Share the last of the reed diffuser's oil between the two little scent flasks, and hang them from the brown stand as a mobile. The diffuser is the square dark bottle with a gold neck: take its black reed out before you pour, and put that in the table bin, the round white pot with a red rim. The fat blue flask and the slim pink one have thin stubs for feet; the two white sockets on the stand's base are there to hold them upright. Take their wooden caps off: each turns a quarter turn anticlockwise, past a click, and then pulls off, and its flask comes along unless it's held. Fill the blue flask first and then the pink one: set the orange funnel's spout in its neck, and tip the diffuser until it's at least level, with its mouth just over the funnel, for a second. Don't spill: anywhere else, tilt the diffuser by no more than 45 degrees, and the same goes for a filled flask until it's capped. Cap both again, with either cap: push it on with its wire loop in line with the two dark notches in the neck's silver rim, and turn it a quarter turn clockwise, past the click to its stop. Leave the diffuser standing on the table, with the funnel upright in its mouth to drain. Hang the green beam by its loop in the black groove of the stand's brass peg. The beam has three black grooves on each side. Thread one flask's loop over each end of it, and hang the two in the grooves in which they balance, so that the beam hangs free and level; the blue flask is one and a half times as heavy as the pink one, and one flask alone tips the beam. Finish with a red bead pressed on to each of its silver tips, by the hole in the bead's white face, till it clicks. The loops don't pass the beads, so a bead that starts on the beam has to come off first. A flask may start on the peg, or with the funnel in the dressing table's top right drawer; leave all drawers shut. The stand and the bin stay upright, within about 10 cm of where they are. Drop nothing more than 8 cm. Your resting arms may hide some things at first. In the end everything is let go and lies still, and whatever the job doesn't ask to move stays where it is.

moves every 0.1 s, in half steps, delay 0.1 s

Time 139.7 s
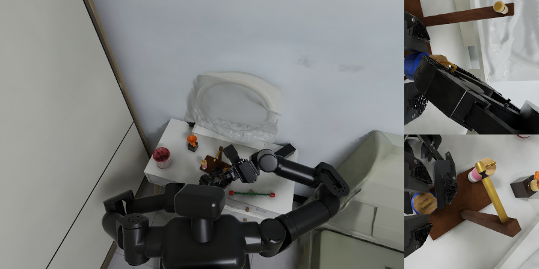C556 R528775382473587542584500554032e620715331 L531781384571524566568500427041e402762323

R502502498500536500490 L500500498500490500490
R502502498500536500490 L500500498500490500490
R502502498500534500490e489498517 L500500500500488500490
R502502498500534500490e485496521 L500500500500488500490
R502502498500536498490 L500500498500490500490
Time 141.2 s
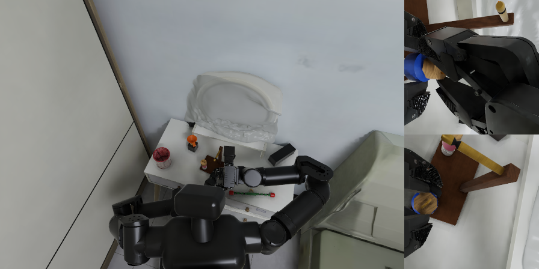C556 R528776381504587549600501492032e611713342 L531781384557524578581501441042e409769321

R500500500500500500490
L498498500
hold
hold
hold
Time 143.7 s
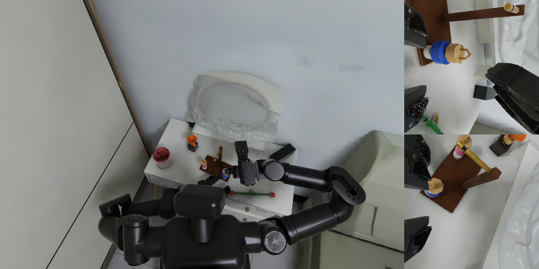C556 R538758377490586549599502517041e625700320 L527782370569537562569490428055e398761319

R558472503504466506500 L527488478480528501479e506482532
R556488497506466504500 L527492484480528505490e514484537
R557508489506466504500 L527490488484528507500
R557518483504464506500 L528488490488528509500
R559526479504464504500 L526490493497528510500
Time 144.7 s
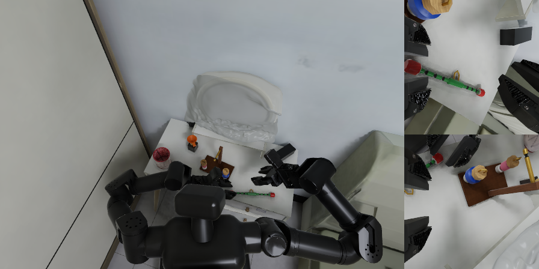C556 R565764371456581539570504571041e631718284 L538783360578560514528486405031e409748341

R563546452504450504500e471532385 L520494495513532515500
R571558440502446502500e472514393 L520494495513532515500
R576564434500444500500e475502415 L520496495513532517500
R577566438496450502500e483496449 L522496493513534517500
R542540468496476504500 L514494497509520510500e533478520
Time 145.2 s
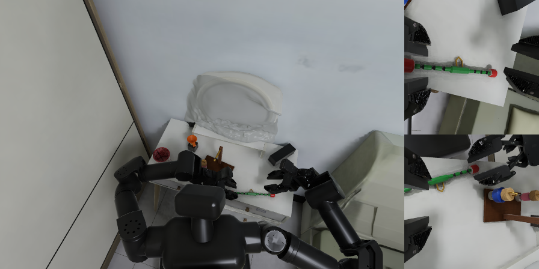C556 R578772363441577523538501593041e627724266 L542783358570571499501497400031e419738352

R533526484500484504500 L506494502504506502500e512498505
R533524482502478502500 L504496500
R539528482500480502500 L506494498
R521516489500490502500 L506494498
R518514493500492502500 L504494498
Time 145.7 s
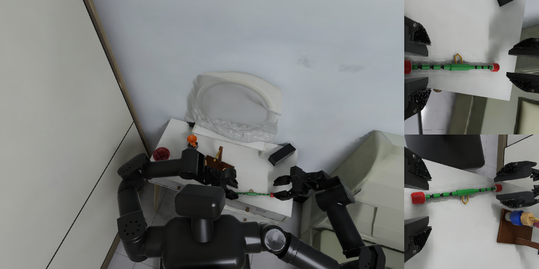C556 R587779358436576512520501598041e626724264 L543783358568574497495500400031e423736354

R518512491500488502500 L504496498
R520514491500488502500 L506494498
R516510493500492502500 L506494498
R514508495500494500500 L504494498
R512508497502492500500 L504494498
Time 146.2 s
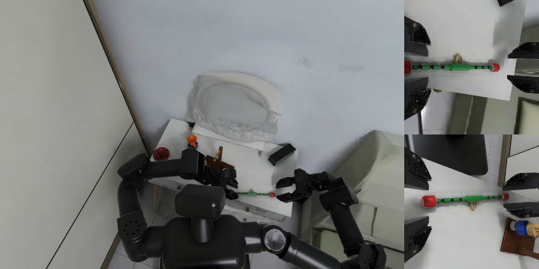C556 R591782356434575507511501599041e627724266 L543784358568574497495500400031e423736354

R510508495502492502500 L506494498
R512508495500494502500 L506494498
R510506497 L504494498
R506502500 L504494498
L506494498
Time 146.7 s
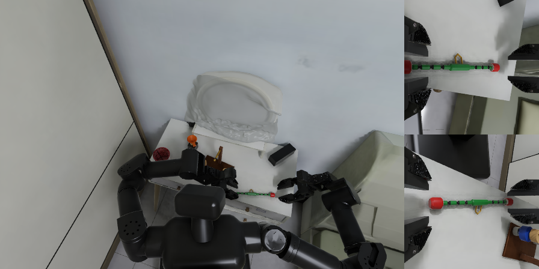C556 R593784355433574504506500600041e627724267 L543784358568574497495500400031e423736354

L506494498
L504494498
L504494498
L506494498
L506494498
L504494498
L504494498
L506494498
L506494498
L506494498
L504494498
L504494498
L504496498
L504496498
L504496498
L504496498
L504496498
L502496498
L502496498
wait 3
R488512501 L512510497
R480520501500498498500 L520520497
R476522499 L522524497
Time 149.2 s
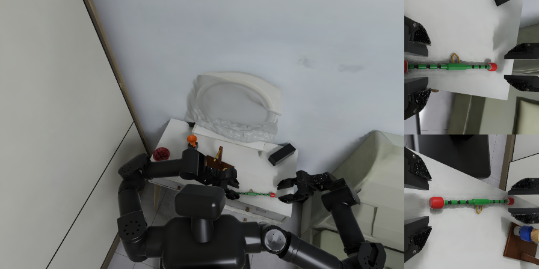C556 R592785355433574505506500600041e627724267 L545784357568573497495500400031e424736354

R482516499 L514520499
R486514499 L512516501
R488514499 L510516501
R488512499 L510514501
R488512499 L508514502
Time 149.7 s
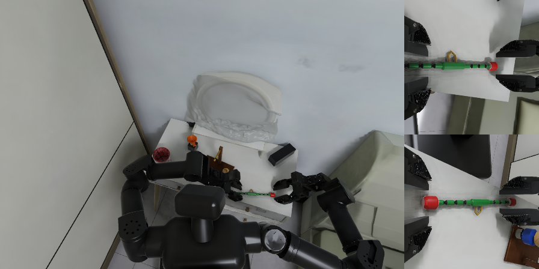C556 R589788355434575504506500600041e628724268 L549787357568573497495500400031e427738354

R488512499 L508514502
R488512499 L508514500
R492508498 L504510500
R496504498500500500460 L500506502500500500469
R498502498500500500460 L500504502500500500469
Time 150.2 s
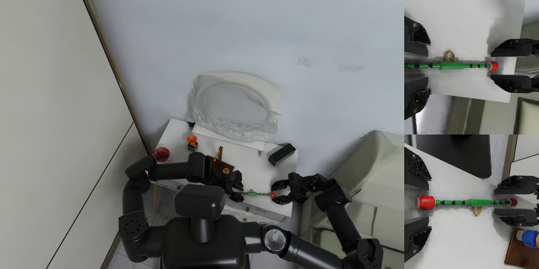C556 R587791355434575504505500600037e628724269 L551789357568573497495500400028e429739354

R498500498500500500469 L498504502498500500476
R498500498500500500480 L498504502498500500492
R498500498500500500480 L498504502500500500492
R498500498500500500480 L498504502500498500492
L498504502
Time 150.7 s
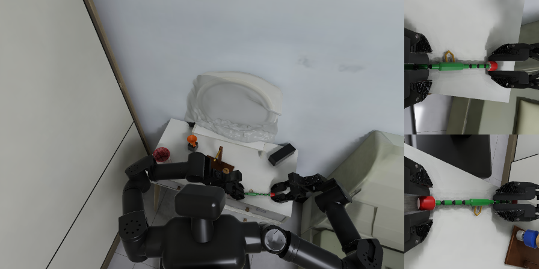C556 R587791355434575504506499600022e628724269 L551789357569572496494500400008e429739354

L498504500
L498504500
L498504502
L498504502
L498504500
L498504500
L498504502
R512500499 L498504502
R524500499 L498504500
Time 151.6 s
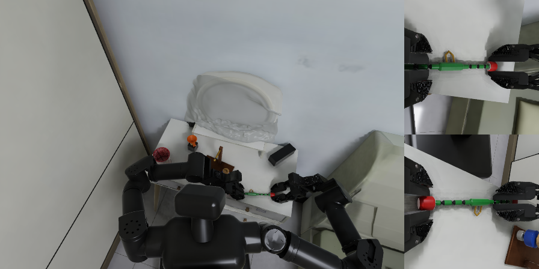C556 R587791355434575504505499600022e628724268 L551789357569572496495500400008e428740354

R524502501 L496504500
R522502501 L496504502
R520500501 L496504502
R520500501 L498504502
R518500503 L498504502
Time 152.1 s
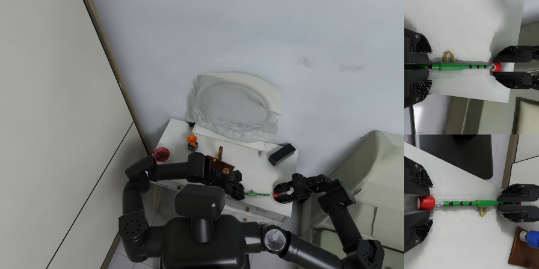C556 R591791354434575503505500600022e628724268 L551789357569572496495500400009e428740354

R518500503 L496504502
R518500503 L496504502
R516500501 L498504502
R510500501 L498504502
R506500504 L498504502
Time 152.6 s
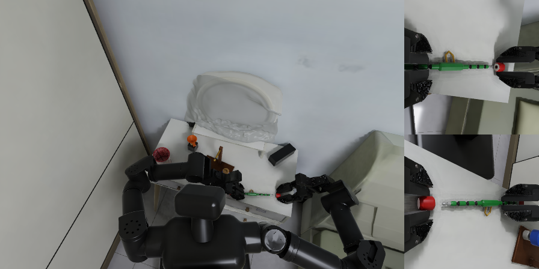C556 R594791354434575504505500600022e628724269 L551789357569572496495500400009e428740354

R504500504 L496504502
R504500502 L496504502
R504500502 L498504502
R504500502 L498504502
R504500502 L496504502
R504500502 L496504502
R504500502 L498504502
L498504502
L498504502
L496504502
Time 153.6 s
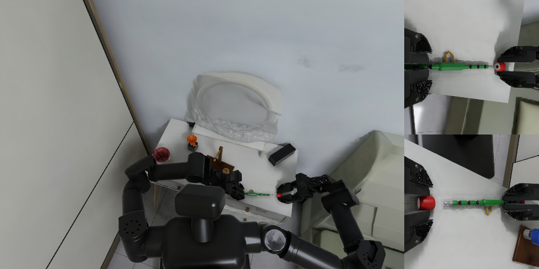C556 R595791355434575504506500600022e628724269 L551789357569572496495500400009e428740354

L496504502
L498504502
L498504502
L496504502
L496504502
L498504502
L498504502
L498504502
L496504502
L496504502
L498504502
L498504502
L498504502
R500500500500500500514 L496504502500500502529
R500500500500500500512 L496504502500500502529
R500500500500500500511 L498504502500500502525
R498500500500500500505 L498502500500500500512
hold
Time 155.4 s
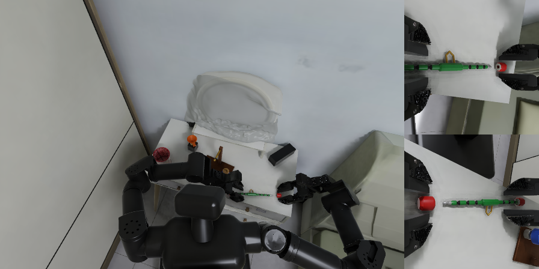C556 R595791355434575504506500600032e628724269 L551790357569572496495500400034e428740354

hold
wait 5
R482482501 L482484501
R462466502 L462470502
R444466505 L450468507500500504500
R444478503 L452478507502500508500
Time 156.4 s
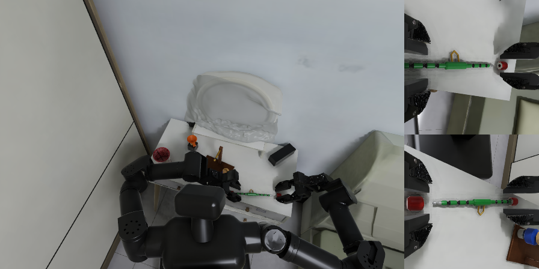C556 R590787355434575504506500600033e628724268 L546787357568573496495499400036e425738354

R452486499 L460486506502500506500
R462492500 L466490504502500506500
R468494500 L470496504500498506500
R474496499 L476496503500500506500
R478496501 L480498505
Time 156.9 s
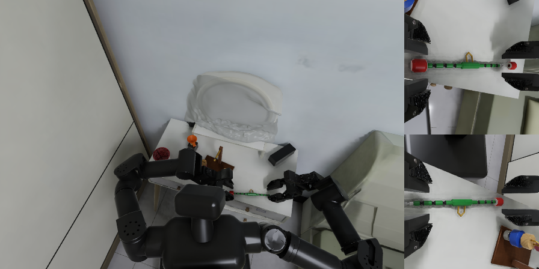C556 R580785355434575504506500600033e628724268 L537785357564577496495499400036e419734354

R484496501 L484496503
R486496499498498502500 L484498501500500504500
R486496501 L486498503
R486498501 L488496503
R486498501 L486498503502498502500
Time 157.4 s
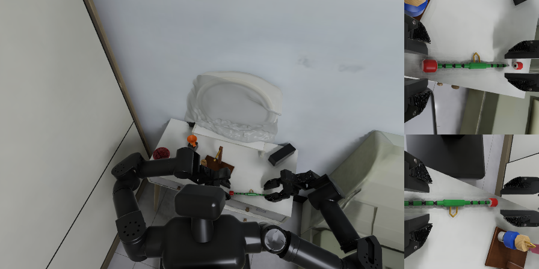C556 R576784356433575503505500600033e628723269 L533785357562578496494499400036e417733353

R490498499 L492498502
R496498498 L498498502
hold
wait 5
R488512503496500496500 L506508500
R480520503494500492500 L512514499
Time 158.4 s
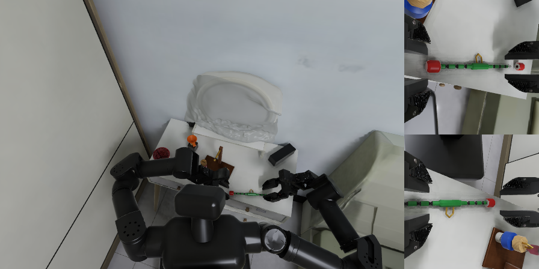C556 R574784356434575503505501600033e628723270 L532784358562579497495500400036e417732353

R476522499492498492500 L514518499
R484518497494498494500 L512514499
R488514499 L510514499
R490514499 L510514499
R490514497 L510514497
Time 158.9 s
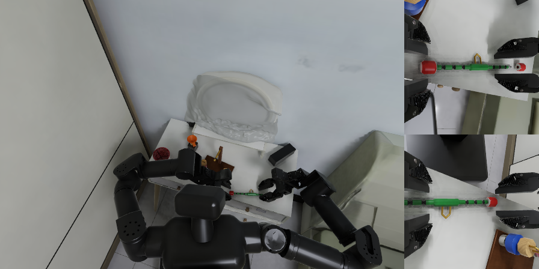C556 R570788356437577499505505600033e630721274 L535787358562579497495500400036e419734354

R490514497 L510512499
R492512498 L510512499
R492512498 L508514500
R494510498 L506510498
R498506498498500500467 L502506498498500500463
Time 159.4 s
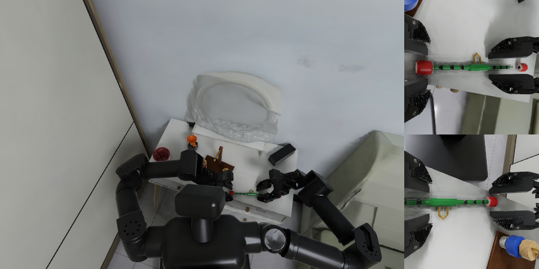C556 R568790356437577499505505600033e630721276 L537790358562579497495500400036e421735354

R500504498500500500467 L502502500500500500463
R500502498500500500476 L502502500500500500471
R498502496498500500491 L502502498500500500479
R498502496498500500492 L502502498500500500479
R498502496498498500493 L502502498500500500479
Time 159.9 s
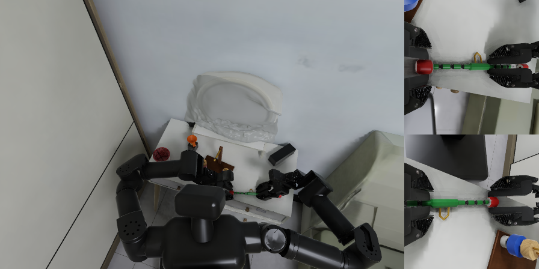C556 R568791357437578500505505600009e630721276 L537790358561579498495500400021e421735354

R498502496500498500493
R498502496
R498502496
R498502496
R498502496
R498502496
R498502496
R498502496
R498502496
R498502496 L488500499
R498502496 L478500499
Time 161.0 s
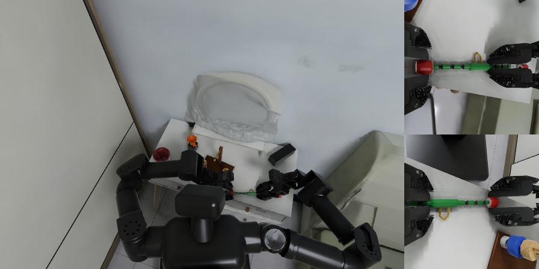C556 R568791357437578500505504600009e630721276 L536790358561579498496501400021e421735354

L480500499
L482500503
L482498503
L480498503
L482498503
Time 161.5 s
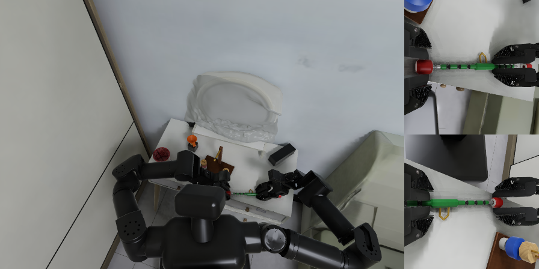C556 R567791356437577499504505600009e630721276 L532790358561579497495500400021e417735352

L484496503
L484496503
L488496503
L494496502
hold
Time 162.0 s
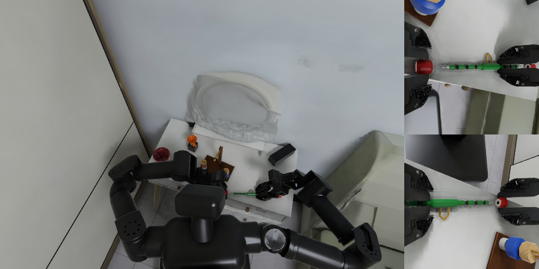C556 R567791356437577499504505600009e630721275 L529790358561579497496500400021e413734351

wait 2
R500470500 L473480514500496500490
R500440500 L447462525500490498490
R491438513518502503493 L434470536500486498490
R485456519534502502493 L432488534500486500490
R481470515538502504493 L432500530500488500490
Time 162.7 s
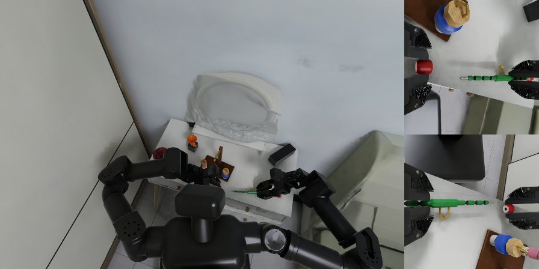C556 R567783356436577504505499600009e629722271 L519785363562579501502500400021e404731347

R477470515542500506493 L434500530502488498490
R479474513542502506493 L434502532500486498490e445504453
R477476511540502506493 L434502530500486498490e449504453
R475476511540502506493 L434502530500488498490
R474478509540500506493 L432504530500488498490
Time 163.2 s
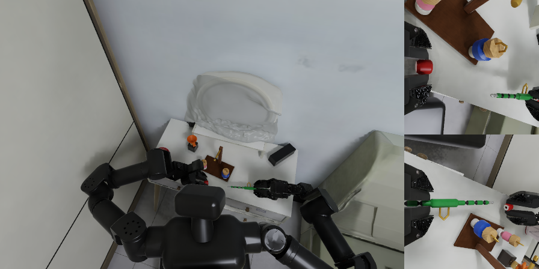C556 R562777360434568532508464593009e621728255 L502785370563578508513500401021e391730337

R476478509540500506493 L445508525500490500490
R479478511540502506493 L461512516500492500490
R477476511540502506493 L478516507
R476474509540502506493 L482522505500496500490
R479474511540502506493 L488524503
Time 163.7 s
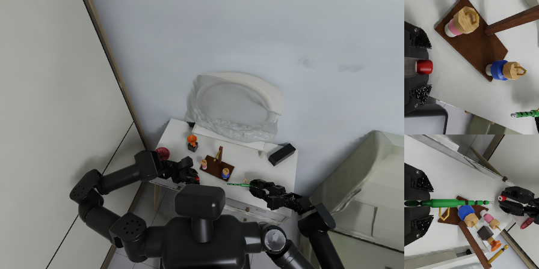C556 R557772362433550554511434574009e611734243 L492787376563577513520501402021e384728329

R481476513538502506493 L488522503
R481476513538502506493 L492514500
R481476511540502506493 L494508500
R481476511541502508493 L498504500
R481476513541502508493 L498504500
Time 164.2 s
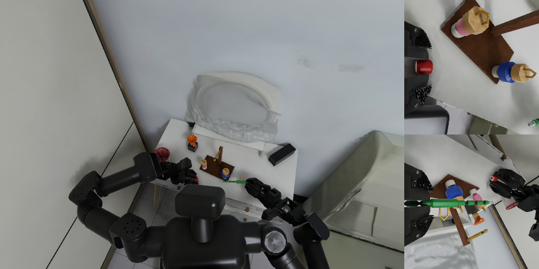C556 R552767364432526569514413547009e601743238 L491790376563577513520501402021e383729327

R475476515538506504493 L498504500
R469476518536508500493
R455472523534512496493
R447470527532516494493e439534491
R440466529528520492493e437522488
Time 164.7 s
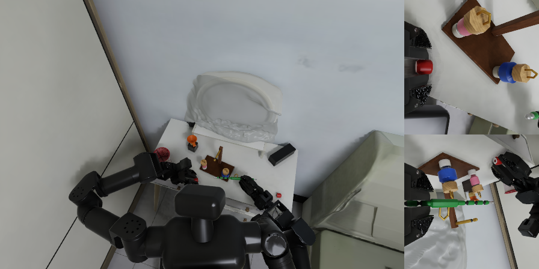C556 R544764369438504579514402517009e587756237 L490790376562577513520500402021e383729327

R433470528524522491493
R449472519516516495493
R451470521516516495493e462510496
R451478525516518491493e468508498
R445476517514514495493
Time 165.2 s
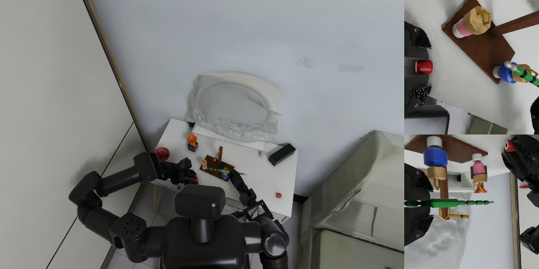C556 R531760375453497588505400499009e572760235 L490790376562577513520500402021e383729327

R467482510508508500493
R476482509508508500493e500506506
R479486513510510495493e510506507
R470486510508506498493
R476488509506506498493
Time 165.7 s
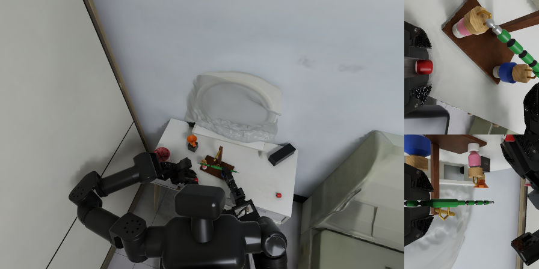C556 R524758378462492592500400491009e567762235 L490790376562577513520500402021e383729327

R484492509506506498493e511510511
R486492507506504500493e529512516
R482494505504502498493
R484494507504504498493
R488494507504504498493e517514517
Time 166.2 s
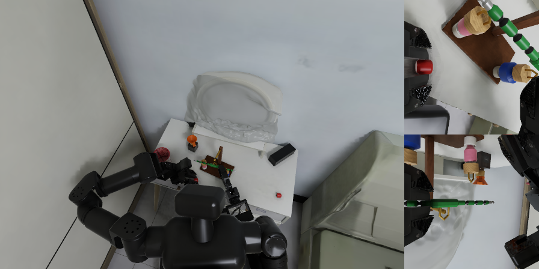C556 R520756380466490593496401488009e567764237 L490790376562577513520500402021e383729327

R492494506e539514522
R492496502
R496496502
hold
hold
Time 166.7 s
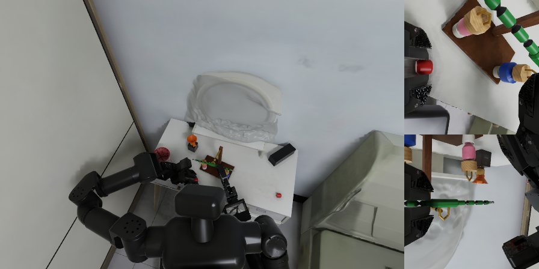C556 R518756380467489594496401487009e570766240 L490790376562577513520500402021e383729327

hold
R505498510500510500493 L500500500500498500515
R509500518498518500493 L500500500500498500515
R507500520498514504493e491520521 L500500500500500500513
R507498520500510502493e520524533 L500498500500500500507
R503500516 L494482498
R501502510 L490470499
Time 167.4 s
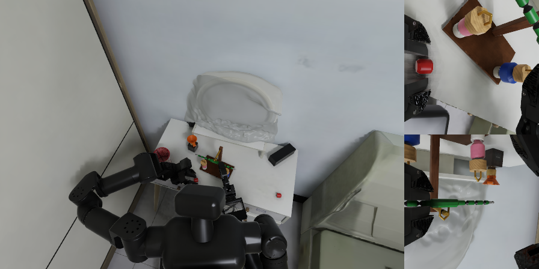C556 R520756384477489597495401488009e568769243 L490790376562577513521500402035e382729327

R502506508500502500493e529512524 L490464501
R504502506e540512530 L496478498
R496498502 L498482498
L496484496
Re529506520 L496480500
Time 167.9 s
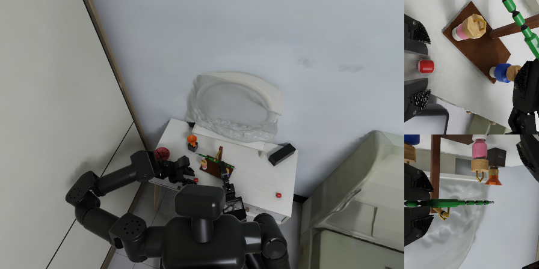C556 R521756386478489597494401488009e573771247 L488785376562577514521500402035e381727326

Re535506524 L496484498
L496484498
L496484498
L496484498
Re521504517 L498488498
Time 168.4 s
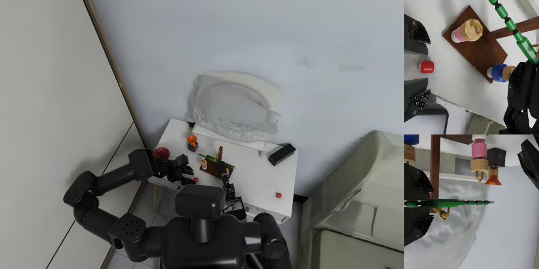C556 R521756386478489597494401488009e577772250 L487781376562577514522500402035e381725325

Re521502515 L500494498
hold
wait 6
R500502500
R500504500504500500493
R500504500504500500514
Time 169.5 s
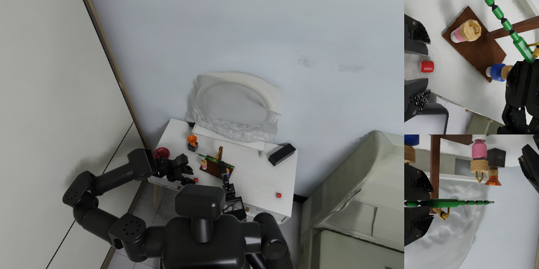C556 R521757386478489597494401488009e579773252 L487780375562577514521500402035e380725325

R502504500500500500512
R502500500500500500510
hold
hold
hold
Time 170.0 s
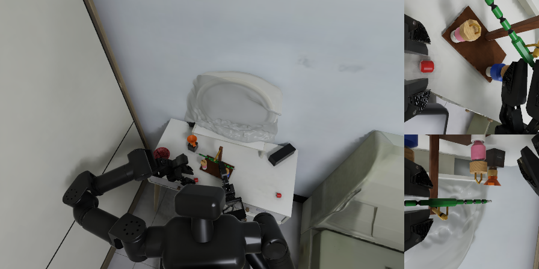C556 R520757386478488597495401487019e580772252 L487780375562577514521500402035e380725325

hold
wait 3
R505496480500484500500
R510494459500468500500
R520494459496464502500
R524496469490466509500
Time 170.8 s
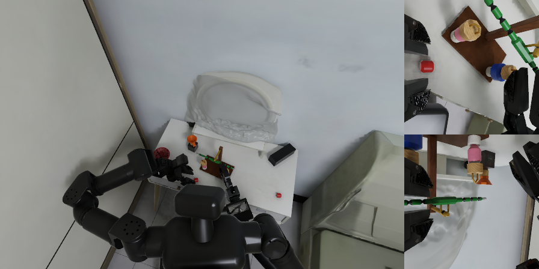C556 R522757381464489593498401487020e595764254 L487780375562577514521500402035e380725325

R529496478487466511500
R531498482487466511500
R531498484487468511500 L506500506504486496512
R531502484485470511500 L511500511510472491512
R531508488481472511500 L514502507509468489510
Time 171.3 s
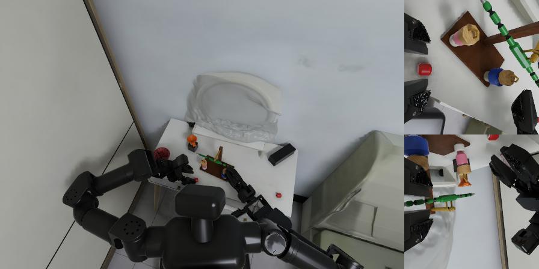C556 R528757375439493579514401502020e622737263 L488780377562575520528503404040e380725325

R531512490479474511500 L514502507509468489505
R528514494477476511540 L514500507509468487500
R526518499474478509540 L512502505509468487500
R520520501472480510534 L512504505509468489500
R518524501470482510516 L514504505507468490500
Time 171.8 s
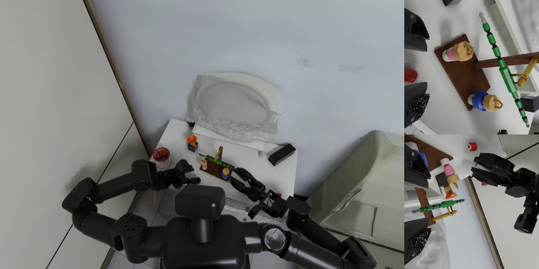C556 R533759372423500564523407528052e627726268 L491779381559566547556509418047e379731320

R514526501469482510506 L518506503507468488500
R512528503466484508500 L518506503509468487500
R512528503464484508500 L518508501509468489500
R512528501465484510500 L518506503507468490500
R512530501467484510500 L518506503507470488500
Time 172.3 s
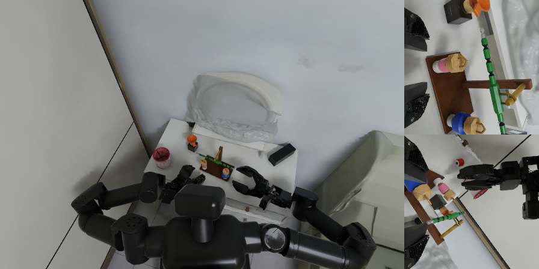C556 R536764373414509550526423558062e630722279 L494778384546555570579510440047e383741320

R512532501464484508500 L516504505509470487500e544576494
R510532499464484508500 L516506503509468487500e552580491
R510530499464484508500 L518506505509468487500
R508532502462486508500 L516508505509468489500
R508532504462486508500 L516510505507468490500
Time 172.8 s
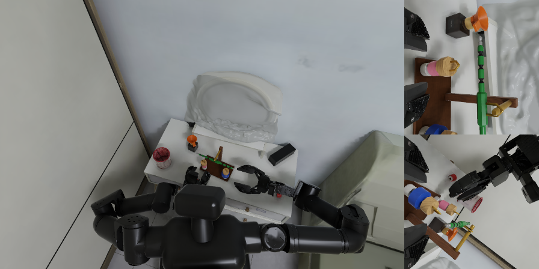C556 R538770374407513533522447582062e631718295 L497777387529542586594506466047e395758319

R502532504462488504500 L516508505507468488500
R496532508462490502500 L516508507509466487500e582574467
R491528513464492502500 L512510501506480494500e558556463
R489524513470492500500 L506512498498494498500
R491520511476494497500 L496504502
